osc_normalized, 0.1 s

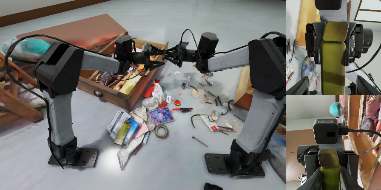R 438 -70 219, 18 98 -1, -6 0 -100, 22. L 404 -55 220, 5 -100 -3, 8 -2 100, 55. Camera -82 -2 555, 61 7 -79, 5 -100 -5

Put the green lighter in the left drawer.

[0.000, 0.000, 0.000, 0.000, 0.000, 0.000, 1.00, 0.005, 0.002, 0.005, 0.005, -0.003, 0.002, -0.02]
